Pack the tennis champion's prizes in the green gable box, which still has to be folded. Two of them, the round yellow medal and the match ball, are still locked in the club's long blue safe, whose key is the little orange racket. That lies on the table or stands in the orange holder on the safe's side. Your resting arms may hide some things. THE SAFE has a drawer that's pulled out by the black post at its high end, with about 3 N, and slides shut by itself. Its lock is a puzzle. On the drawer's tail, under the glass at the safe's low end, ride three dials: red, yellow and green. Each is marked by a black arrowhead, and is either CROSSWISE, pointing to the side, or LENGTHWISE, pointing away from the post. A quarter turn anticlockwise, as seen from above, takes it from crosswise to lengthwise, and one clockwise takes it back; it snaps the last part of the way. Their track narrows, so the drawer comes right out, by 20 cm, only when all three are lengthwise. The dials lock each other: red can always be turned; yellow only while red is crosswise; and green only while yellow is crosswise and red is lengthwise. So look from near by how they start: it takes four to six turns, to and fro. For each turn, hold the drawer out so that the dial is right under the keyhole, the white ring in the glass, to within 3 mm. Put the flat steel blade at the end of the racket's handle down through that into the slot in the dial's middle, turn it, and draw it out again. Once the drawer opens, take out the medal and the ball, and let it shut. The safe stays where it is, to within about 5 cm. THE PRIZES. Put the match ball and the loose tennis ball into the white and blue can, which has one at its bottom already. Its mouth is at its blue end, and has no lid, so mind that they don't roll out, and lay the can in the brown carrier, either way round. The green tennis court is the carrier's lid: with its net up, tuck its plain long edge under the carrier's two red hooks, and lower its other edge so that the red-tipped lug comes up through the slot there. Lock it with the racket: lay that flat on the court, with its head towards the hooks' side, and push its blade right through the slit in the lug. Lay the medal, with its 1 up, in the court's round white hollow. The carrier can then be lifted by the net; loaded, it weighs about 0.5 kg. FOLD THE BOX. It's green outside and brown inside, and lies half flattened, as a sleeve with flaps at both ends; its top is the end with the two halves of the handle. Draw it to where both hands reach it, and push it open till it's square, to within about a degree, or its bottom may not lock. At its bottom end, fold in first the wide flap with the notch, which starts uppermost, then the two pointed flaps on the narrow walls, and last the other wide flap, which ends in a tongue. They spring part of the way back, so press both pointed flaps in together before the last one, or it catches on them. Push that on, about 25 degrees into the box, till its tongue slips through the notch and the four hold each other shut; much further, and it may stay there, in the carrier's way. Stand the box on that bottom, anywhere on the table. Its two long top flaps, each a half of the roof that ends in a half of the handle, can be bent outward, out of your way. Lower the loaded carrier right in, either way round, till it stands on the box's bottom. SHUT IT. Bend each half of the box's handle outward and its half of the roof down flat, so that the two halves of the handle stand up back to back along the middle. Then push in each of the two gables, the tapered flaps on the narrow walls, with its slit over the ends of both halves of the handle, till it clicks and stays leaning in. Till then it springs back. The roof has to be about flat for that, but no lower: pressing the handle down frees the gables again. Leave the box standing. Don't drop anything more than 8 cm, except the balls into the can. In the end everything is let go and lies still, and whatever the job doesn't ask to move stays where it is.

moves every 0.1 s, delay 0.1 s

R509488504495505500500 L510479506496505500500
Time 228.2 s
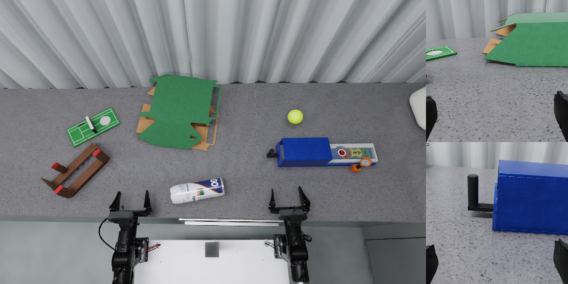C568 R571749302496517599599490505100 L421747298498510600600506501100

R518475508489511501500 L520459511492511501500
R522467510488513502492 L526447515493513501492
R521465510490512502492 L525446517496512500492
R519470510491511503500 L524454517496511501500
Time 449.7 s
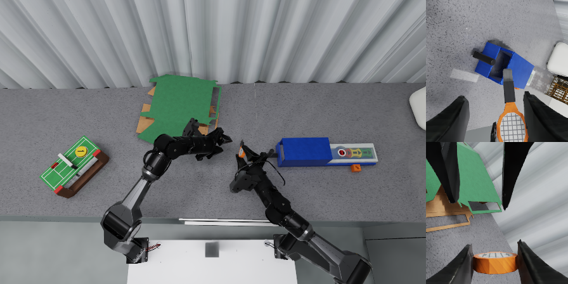C568 R523705325461529587545423545036 L510706332572563528551424540046

R503497504502502497500 L508487492498502494500
R502497504503502496500 L515476484497505488500
R502497504503502496500 L513478486497504489500
R503497504502502497500 L508485492499502493500
R503497504502502497500 L503491497501501497500
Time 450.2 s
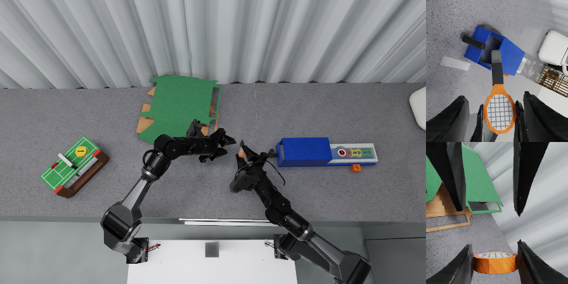C568 R523705325461528587545423545036 L513702329578558523546422542046

R502497504503502496500 L501493499
R502497504503502496500 L500493499
R503497504502502497500 L500494499
R503498504502502496500 L500495499
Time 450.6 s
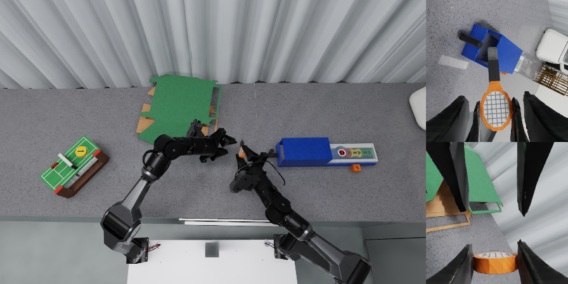C568 R523704325461528587545423545036 L514701329579557523545421542046

R502498504503502496500 L500495499
R502497504503502496500 L500495499
R503497504502502497500 L500495499
R503498504502502496500 L500495499
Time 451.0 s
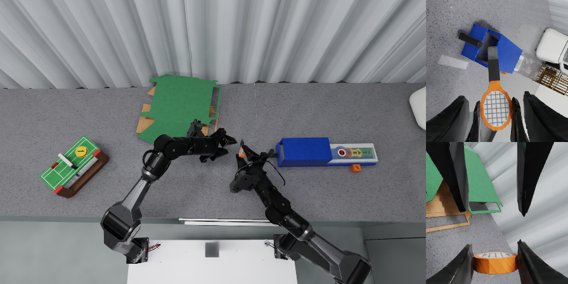C568 R523704325461528588545423545036 L514701329579557523545421541046

R502498504502502496500 L500496499
R502498503502502497500 L500498499
R502498503502502497500
R503498504502502497500
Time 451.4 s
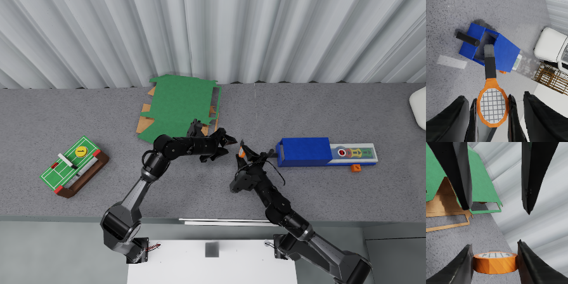C568 R523704325461528588545423545036 L514700328579556524545420541046

R503498504502502497500
R503498504502502496500
R502497504502502496500
R502497503502502496500
R502497504502502497500
R503497504502502497500
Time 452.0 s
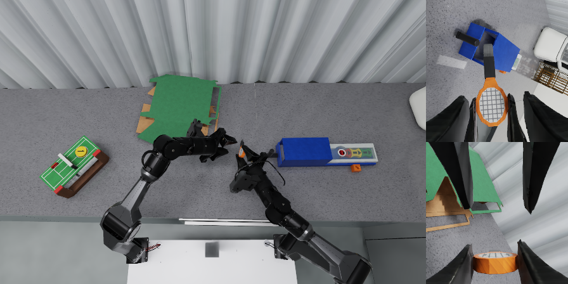C568 R523705325461529587544423545036 L514700328579556524544420541046

R503497504502502497500
R502497504502502497500
R503497504503502497500
R503497504503502497500
R502497504502502497500
R502497504502502496500
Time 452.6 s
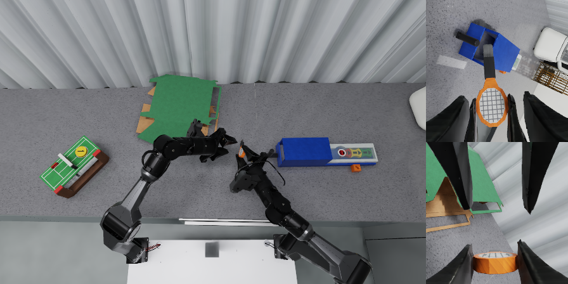C568 R523705325461529587545423545036 L514700328579556524544420541046

R502497504503502496500
R503497504503502496490 L508508505499498501493
R503497504502502497490 L515514508498497503493
R503497504502502496490 L514514509498497503500
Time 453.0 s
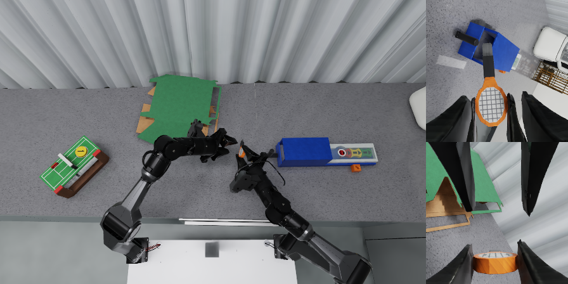C568 R523705325461529587545423545035 L515700328579556524544420541041

R502497504503502496490 L514517511498496504500
R503497504503502497490 L512515512499496503500
R503497504502502497490 L511512511499496502500
R503497504502502496490 L508509510500497502500
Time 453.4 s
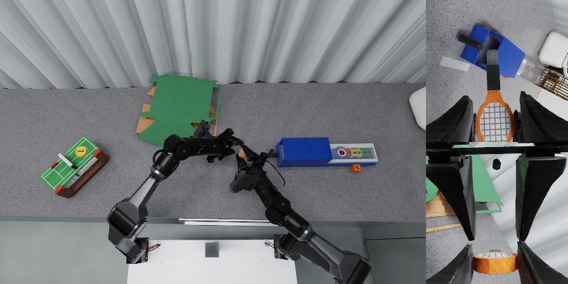C568 R523705325461528587545423545035 L520705330577559524546423544040

R502497504503502496490 L506507509
R503497504503502497490 L506505508
R503497504502502497490 L506504507
R502497504502502496490 L506504507
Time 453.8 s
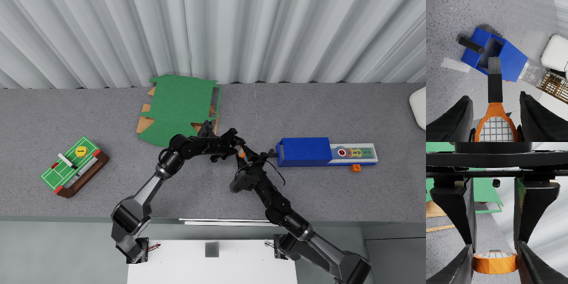C568 R523705325461529587545423545035 L523708331576560524546423545040

R502497504503502496490 L505504507
R503497504503502497490 L505504507
R503497504502502497490 L503502506
R503497504502502496490 L501500506
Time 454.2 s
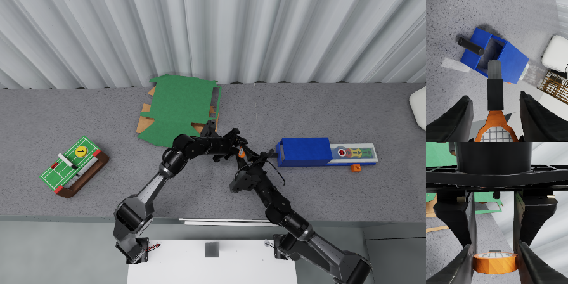C568 R523705325461528587545423545035 L525710332576560524546424545040

R502497504503502496490 L499499505501498501461
R502497504503502497490 L498499505501498500461
R503497504502502497490 L498499504501499501476
R503498504502502496490 L498499504502499501486
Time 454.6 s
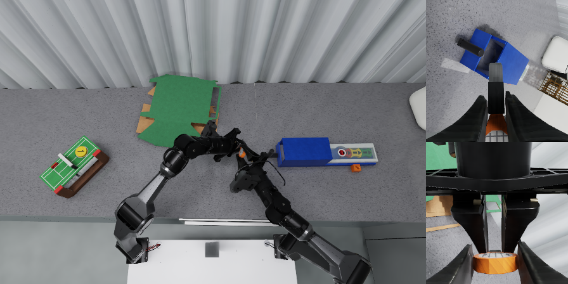C568 R523704325461528588545423545035 L525710332576560524546424545015

R502498503502501496490 L498499504502499500486
R502498503502501496490 L498499504501499500486
R502497504502501496523 L498499504
R501497504503501496523 L498498504
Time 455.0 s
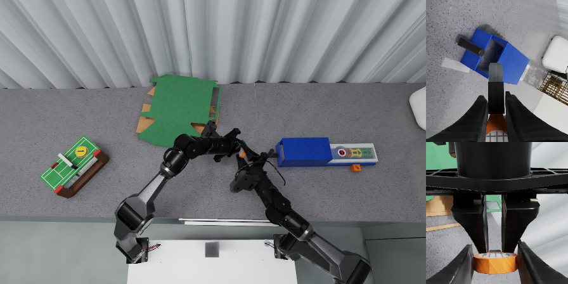C568 R523705325461529587545423545039 L525710332576561524546424545015

R502497504503502497514 L498498504
R502496504503502497500 L498498504
R502497504503502497500 L498498504
R502497504503502496500 L498498504
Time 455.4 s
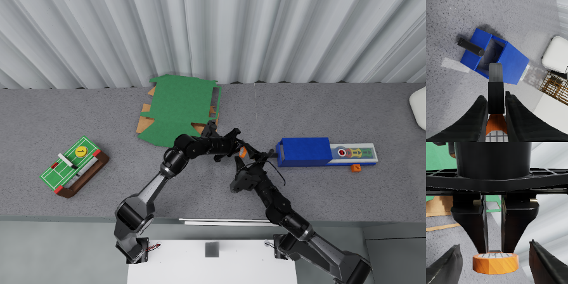C568 R524705325461529588545423545056 L525710332576561524546424545015

R502498504502502497500 L498498504
R502498504502502496500 L498498504
R502498504502502496500 L498498504
R502498504502502496500 L498498504
R502498504502502496500 L499499503
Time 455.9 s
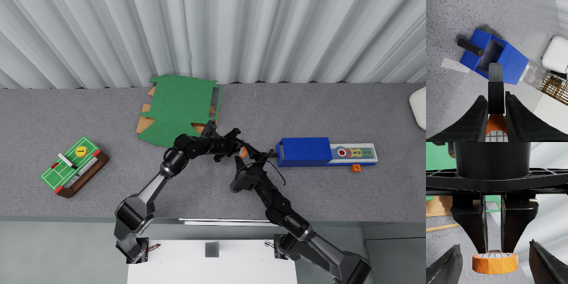C568 R524704325461528588545423545056 L525710332576560525546424545015

R502498504502502496500 L499499502
R502498504502502496500 L499500502
R502498504502501497500 L499500502
R501498503502501497500 L499500502
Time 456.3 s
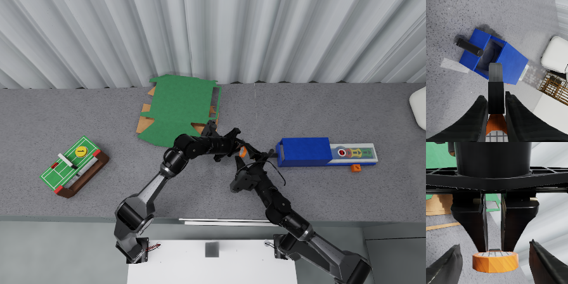C568 R524704325462528588544422544056 L526710332576560525546423545015

R500499502 L499500502
R500499502 L499500502
R500500502
R500500502
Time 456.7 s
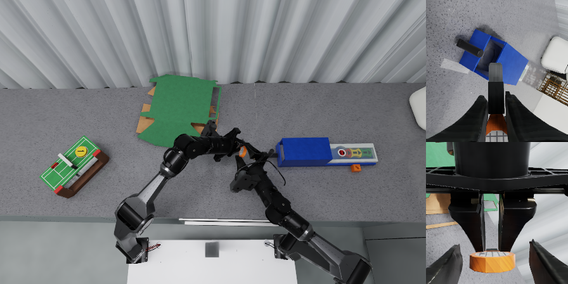C568 R524704326462528588543421543056 L525710333576560525546423545015

R500500502
R500500502
R500500502
R500500502
R501500502
R501500502
R506495489
R512491476501501499500
R513490476
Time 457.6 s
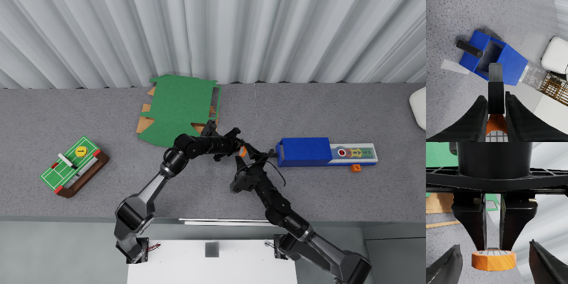C568 R524703324462528588542420543056 L525710333576560525546423545015

R511495486 L494496498
R506500496 L488491496
R493505498498498501500 L478488500503499502490
R482508497495495503500 L470486502506498503490
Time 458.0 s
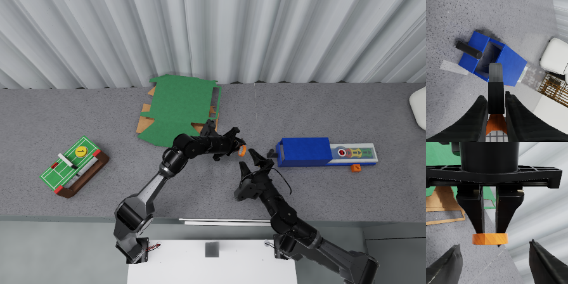C568 R527700319462527589543421543056 L524708333576560526545423545015

R473510496493492505500 L466488504507498505490
R467511495492491506500 L465490506508498505490
R465509495493490507500 L465492505508498506490
R466507494493490508500 L465493504508498507490
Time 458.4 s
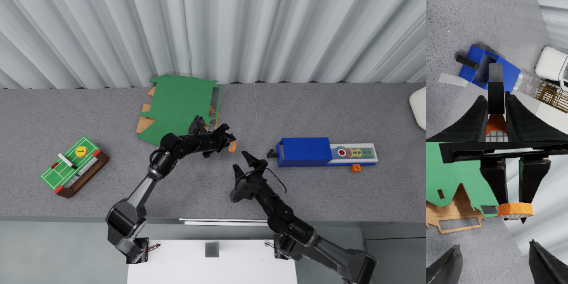C568 R520704317456532584544426551056 L514703336573559534546420539015

R466505494492490509500 L465493504508498507490
R466504493492490510500 L464494504508498507490
R466502493492490510500 L464495504508498507490
R467501493493491510500 L464496503507498508490
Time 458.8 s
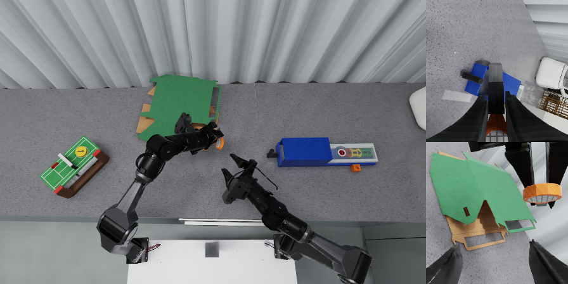C568 R511706315446535576544435562056 L503698337569559542549419533015

R468499493493491511500 L464497502507497508490
R468498492493491512500 L464497502507497508490
R468496492493491513500 L464499501507497509490
R469493492493492513500 L464500500507497510490
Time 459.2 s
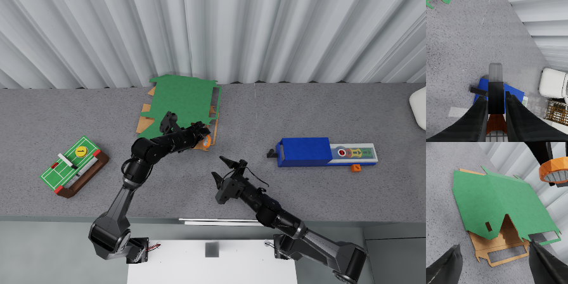C568 R502708313437537569545445570056 L492694338564558550553419527015

R469491493493492514500 L464502499506497510490
R469490492493492515500 L464503499506496510490
R470488493494493516500 L463505499505496511490
R472486494494494516500 L463507498504495512490
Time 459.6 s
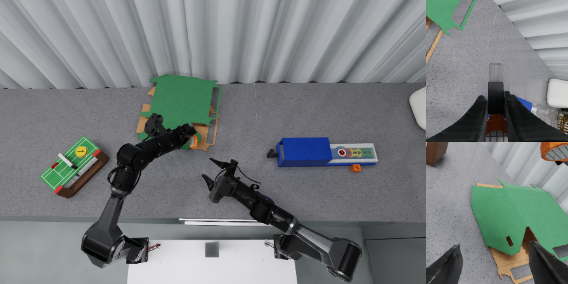C568 R494709312430536562545455577056 L480691337557558558558421522015

R473484494493494517500 L462508498503495512490
R473482493493494518500 L462509499503495512490
R472480494493494520500 L459511500502495513490
R473478496493495521500 L456514501502494514490
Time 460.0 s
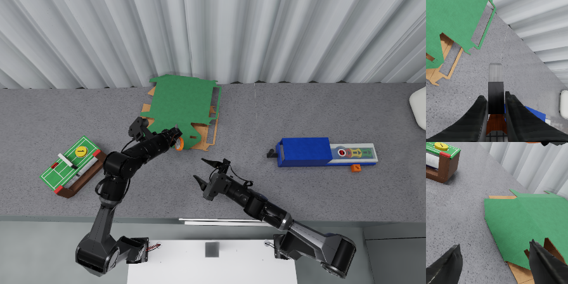C568 R486710311424534556546467582056 L468689334548559564564426520015

R473476497493495522500 L453516502501493514490
R479476497495496519500 L464515503500495512490
R481475498494497519500 L464516504499494511490
R481474500493498521500 L460518505498494512490
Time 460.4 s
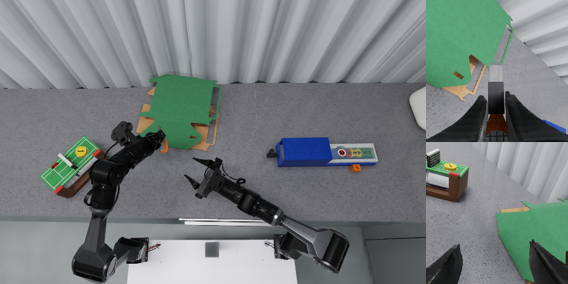C568 R479709312419528552548478585056 L455690333538561570570432521015

R480473501492498523500 L454520505497493513490
R484474499495498520500 L464519505497495511490
R487472502495500520500 L464520506497494511490
R488470506496501521500 L460522507496493512490
